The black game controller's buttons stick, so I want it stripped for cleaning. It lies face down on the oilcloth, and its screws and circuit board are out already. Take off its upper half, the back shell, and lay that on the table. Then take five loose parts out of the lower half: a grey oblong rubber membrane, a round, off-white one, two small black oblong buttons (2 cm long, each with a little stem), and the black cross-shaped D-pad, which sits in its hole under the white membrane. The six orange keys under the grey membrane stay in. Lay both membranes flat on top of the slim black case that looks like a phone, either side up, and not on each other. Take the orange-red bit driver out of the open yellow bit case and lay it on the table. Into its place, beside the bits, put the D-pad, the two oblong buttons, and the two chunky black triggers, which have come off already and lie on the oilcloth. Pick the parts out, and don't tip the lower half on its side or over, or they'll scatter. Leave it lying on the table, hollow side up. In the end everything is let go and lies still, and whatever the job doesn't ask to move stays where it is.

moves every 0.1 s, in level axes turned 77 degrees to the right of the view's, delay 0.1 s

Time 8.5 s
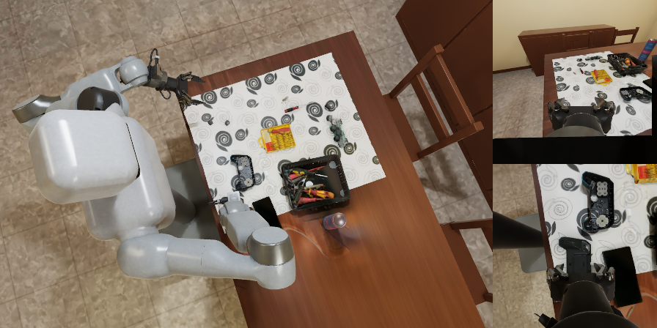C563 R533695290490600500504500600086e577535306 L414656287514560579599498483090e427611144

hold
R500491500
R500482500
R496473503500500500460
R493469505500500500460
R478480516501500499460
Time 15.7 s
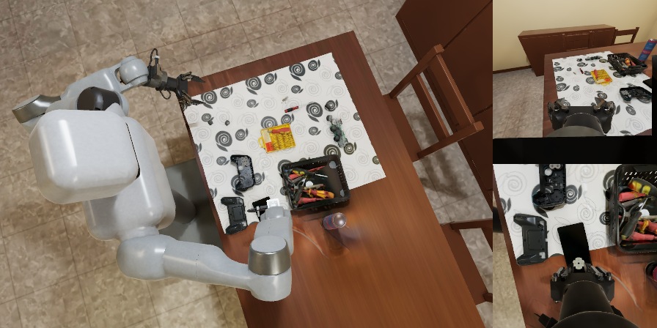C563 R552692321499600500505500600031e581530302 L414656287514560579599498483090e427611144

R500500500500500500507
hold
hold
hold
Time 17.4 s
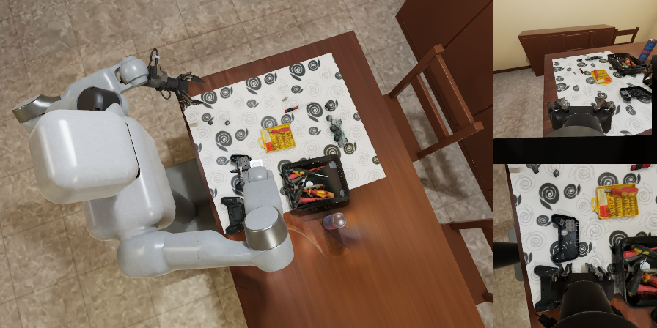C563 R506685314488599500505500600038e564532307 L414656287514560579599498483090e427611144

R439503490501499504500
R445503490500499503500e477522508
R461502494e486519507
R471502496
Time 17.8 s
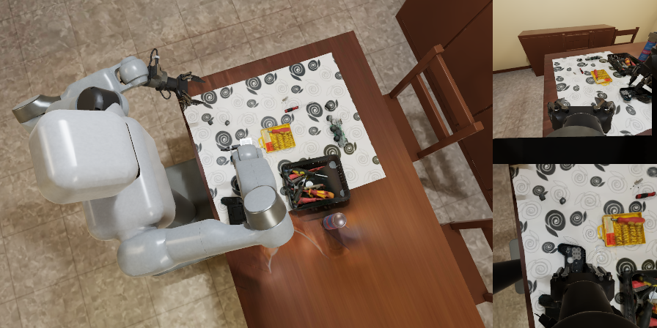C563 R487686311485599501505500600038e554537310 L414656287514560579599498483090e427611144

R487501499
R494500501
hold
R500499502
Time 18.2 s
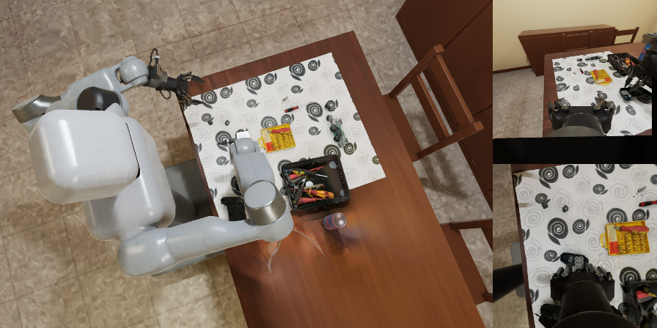C563 R482686310484599501504500600038e552541311 L414656287514560579599498483090e427611144

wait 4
R500508502500500503500
R501516502501500506500
R505522500500500504500
R505521497
R502513498499500500485e505516504
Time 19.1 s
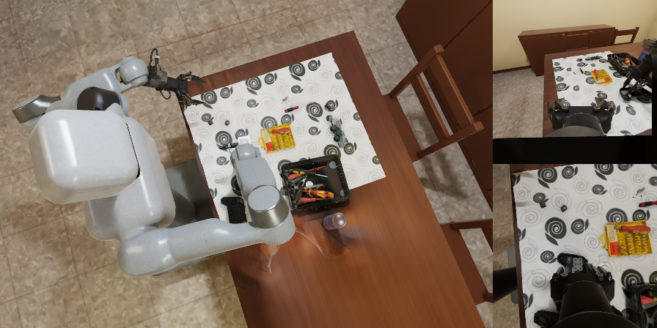C563 R481691311479598502504499600038e554544312 L414656287514560579599498483090e427611144

R501505499500500499485e505510502
R500501499499501500489
hold
hold
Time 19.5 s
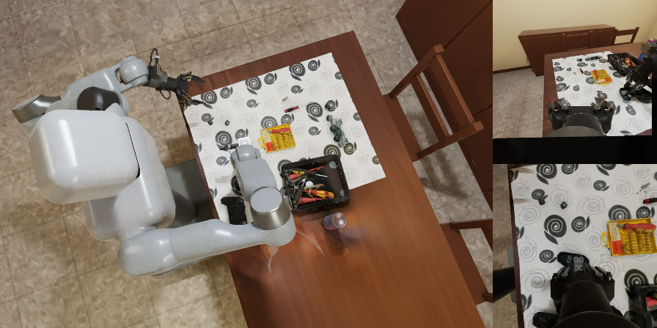C563 R482694310480598501504500600027e555548313 L414656287514560579599498483090e427611144

hold
R500501500500500500506
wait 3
R500489500
R500479500
R505468502
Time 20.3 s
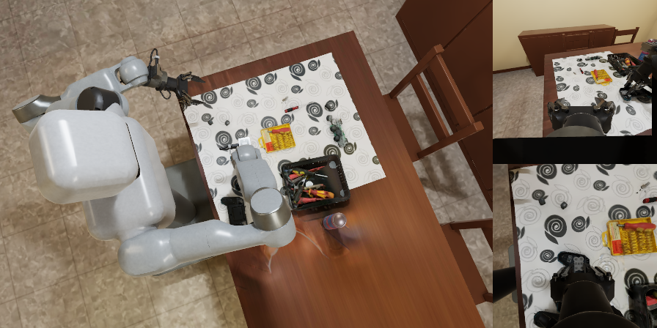C563 R482691310480598501504500600027e557545312 L414656287514560579599498483090e427611144

R511464504
R531475508
R547488511
R563498511
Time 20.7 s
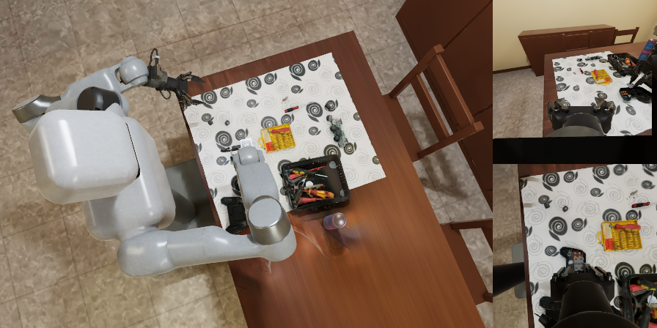C563 R489682311479598501503500600027e564537309 L414656287514560579599498483090e427611144

R567499511e541481484
R569500512e540481481
R570500513
R564500512
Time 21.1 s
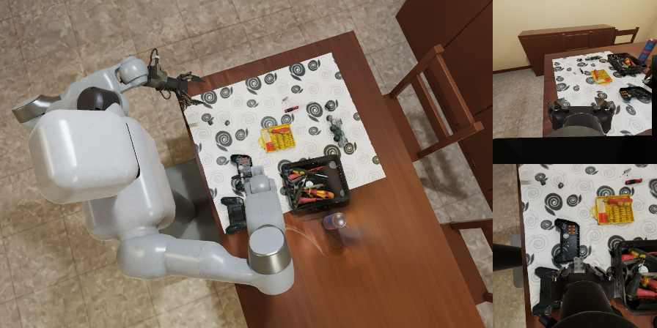C563 R514682315479598501503500600027e580532304 L414656287514560579599498483090e427611144

R558500510
R542504508
R530509506
R515515504
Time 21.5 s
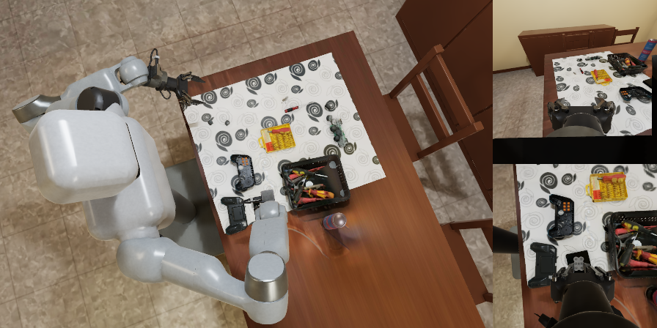C563 R534684319479598501504500600027e592530298 L414656287514560579599498483090e427611144

R507520501e505518506
R501519498e503518507
R500515498
R500508499
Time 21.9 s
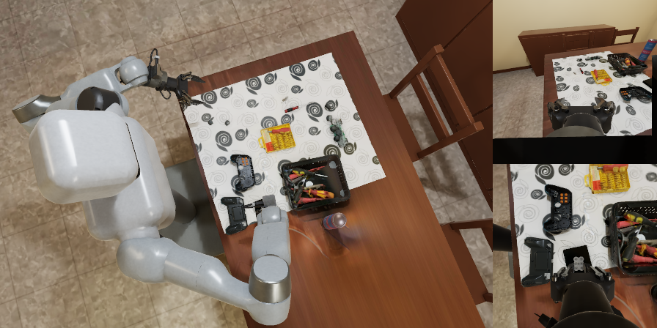C563 R537691319479598501504500600027e593535300 L414656287514560579599498483090e427611144

R500503500
hold
hold
R499499501500500500514 L505503509497500501460
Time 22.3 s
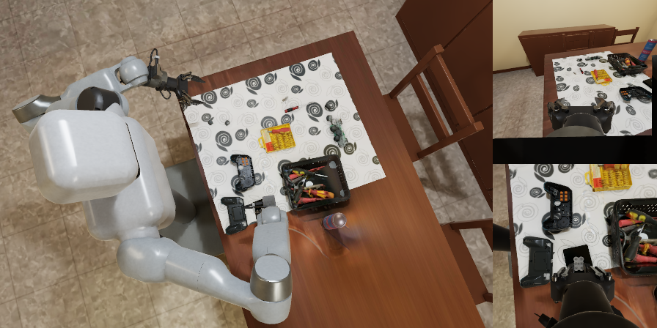C563 R537692319479598501504500600027e593536300 L414656287514560579599498483090e425611145

R500499501500500500512 L511507517494500501460
R500490500500500500509 L524510535489501502460
R500481499 L532516545484501503478e335430595
R509473501501500500532 L541528550477502505489e331414655
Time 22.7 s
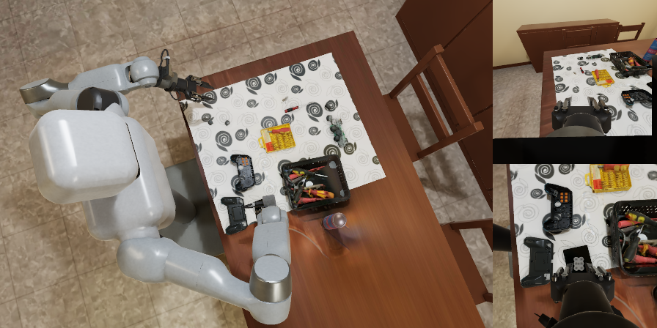C563 R536690319479598501504500600038e594535299 L417657296513565575599497485045e407609155

R520470501501500500532 L544537553472502507500e373445685
R539474500500501500524 L535542553468501511500e416455700
R552478500501501500507 L521545554465499515500e452452705
R561481500e544489455 L509548561461498520500e477437716
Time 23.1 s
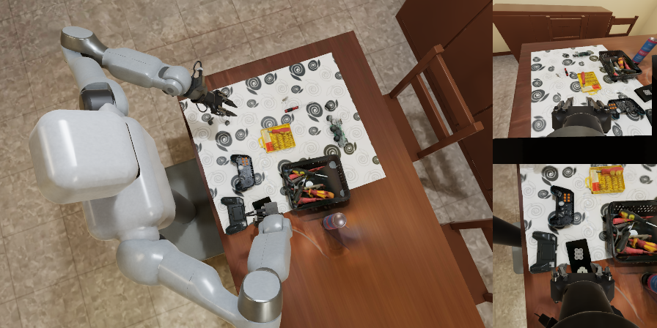C563 R550679318480598501503500600070e603526288 L443661315525573564597485479038e374603197

R561481499e546494451 L502551571458498524500e499414731
R559481500500503502500 L496551582455499529500e525387745
R559481502 L492549593453500533500e558353756
R555482503e531501455 L480543601455501538500e591320752
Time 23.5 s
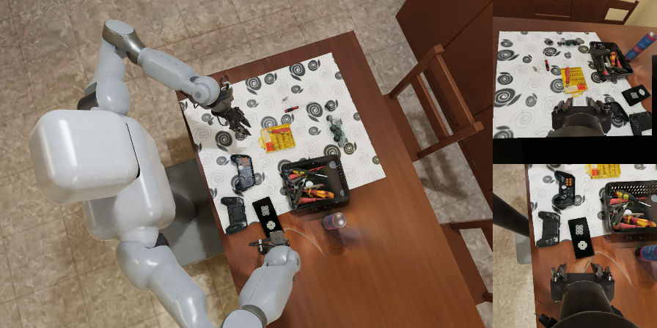C563 R570673316479598500503501600070e616523273 L461671323534582547594473480038e374605227

R548484502e529506457 L462534610459501542500e636286741
R530489503 L433520613468499546500e652279705
R521492503 L405505621479495548500e670280666
R510496502e509505487 L380490628490491547500e651304620
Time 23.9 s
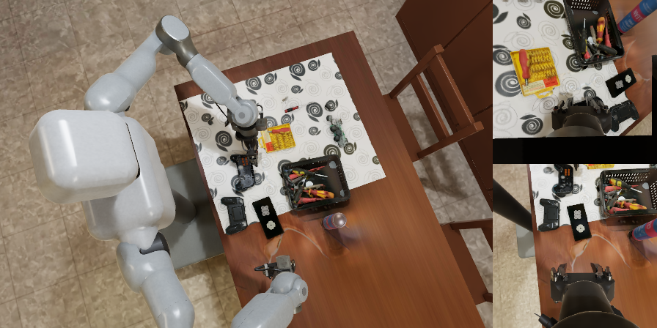C563 R587668316479598500504500600070e624524260 L489686321540591508589463474038e389590270

R504498501e508506491 L363479633500488545500e628337579
R498499501 L359470637508486541500e599376545
R499498501 L375463627512486533500e564420519
L428467583512492518500
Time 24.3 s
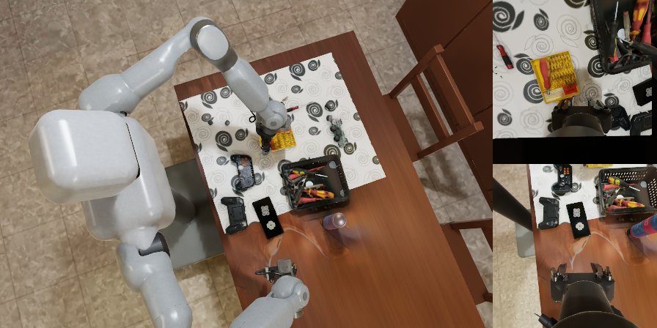C563 R589668317479598501504500600070e626525258 L468687342510599499597490480038e417554296

L483494515502498504500
L501503496
L500502498
L500501498
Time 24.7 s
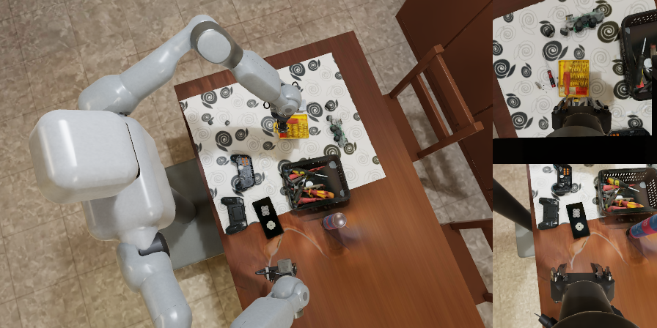C563 R589668317479598501504500600070e626525258 L457682354501600506599500484038e423546297

hold
hold
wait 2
L495501508501500500500
L489501516502501499500
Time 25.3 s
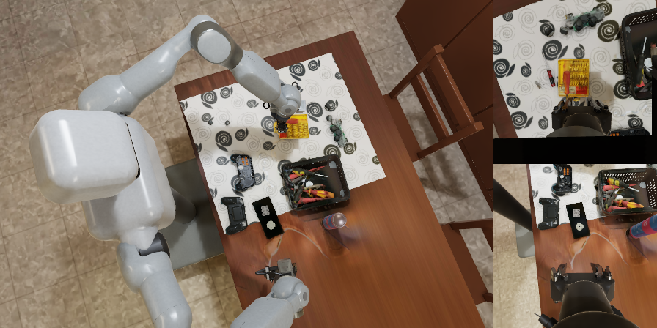C563 R589668317479598501504500600070e626525258 L457682354501600506599500484038e423546297

L482501527504500499500
L476501534505500500500
L482505527504500500500
L487509518
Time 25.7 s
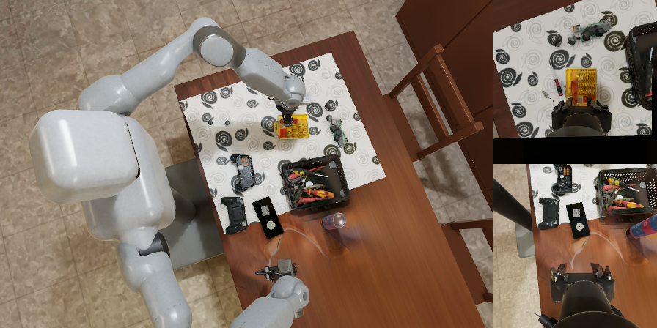C563 R589668317479598501504500600070e626525258 L450683364502599510599500483038e425548298

L496516508e494518502
L498519504e492521501
L500519501e491520500
L501516501
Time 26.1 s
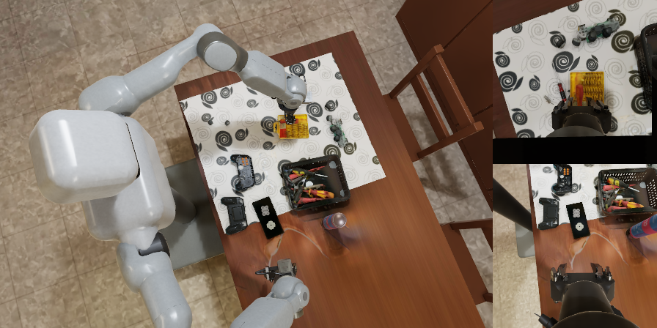C563 R589668317479598501504500600070e626525258 L448690366501599511598501482038e425554299

L500508502501500499474
L500502502501500499474
L501499502501499499482
L502499501501500500489
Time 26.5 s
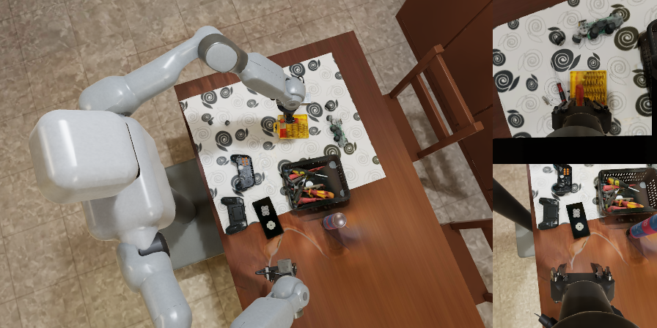C563 R589668317479598501504500600070e626525258 L448693367502599512598500483023e425557299

L501499501500500500490
L501499501500500499489
L501499502
hold
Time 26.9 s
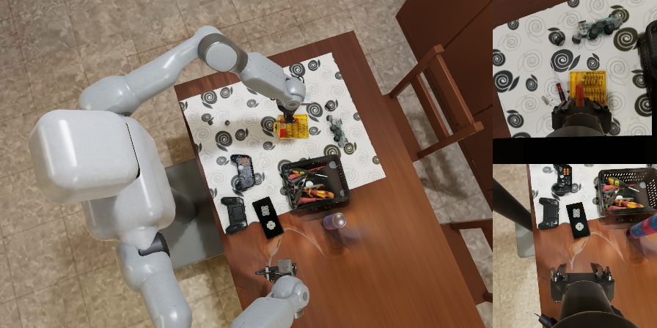C563 R589668317479598501504500600070e626525258 L448692367502599512599500483023e424557299

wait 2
L500488500
L500476500
L499469493
L498469484
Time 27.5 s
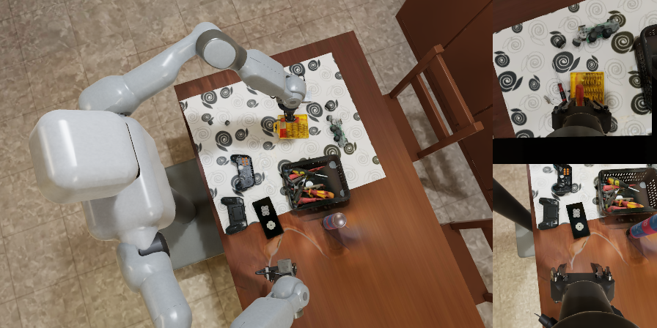C563 R589668317479598501504500600070e626525258 L448685366502599513599500483023e422551297

L496484459
L494496442
L493506429e464483478
L495506431e465489478
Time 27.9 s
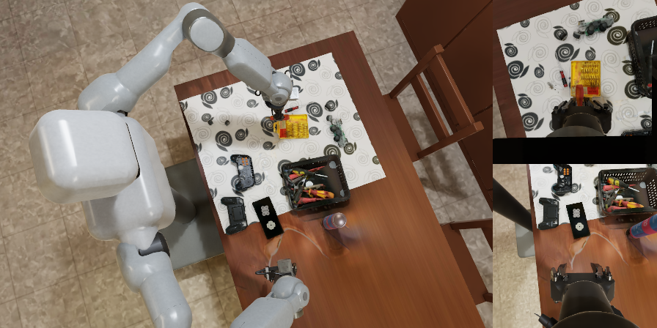C563 R589668317479598501504500600070e626525258 L445681352502599514599500483023e415542292

L499510450
L501515465
L498520482
L498523490
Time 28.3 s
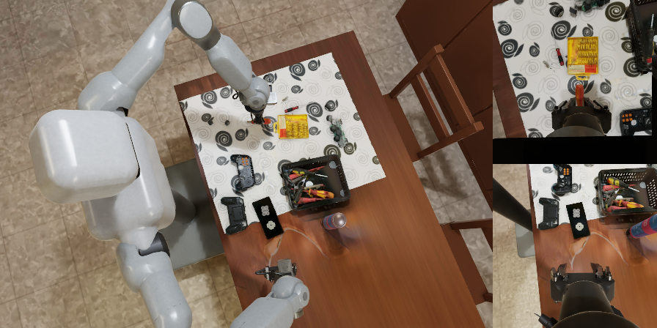C563 R589668317479598501504500600070e626525258 L445685335503599513599500483023e406541287

L498520497
L498516500
L498509500
L499504500
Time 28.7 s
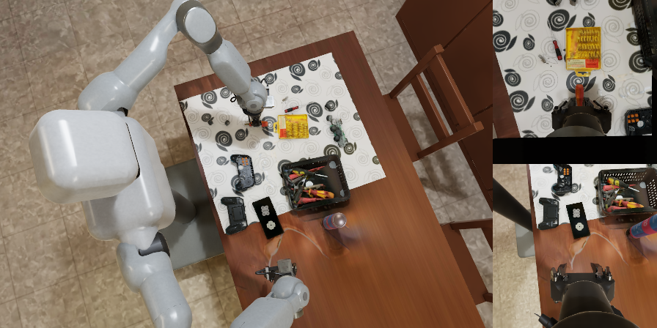C563 R589668317479598501504500600070e626525258 L444692333503599512599500483023e406545289

hold
hold
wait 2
L499500500500500501518
L499500500500500501518
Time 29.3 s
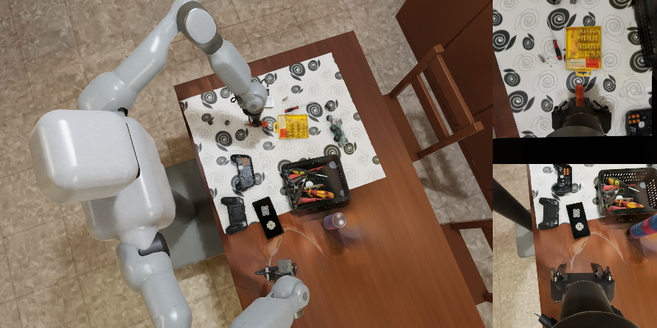C563 R589668317479598501504500600070e626525258 L444692334502599512599500483024e407546289

L499500500500500500514
hold
hold
hold
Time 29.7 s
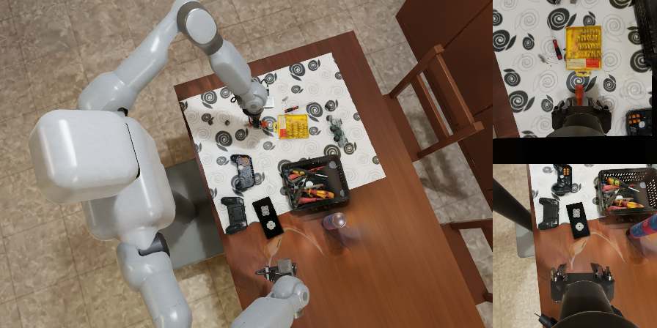C563 R589668317479598501504500600070e626525258 L444692334502599512599500483040e407545289

hold
L500488500
L500476500
L511473496500499500491
L523476490499499500491
L546488481497499500493
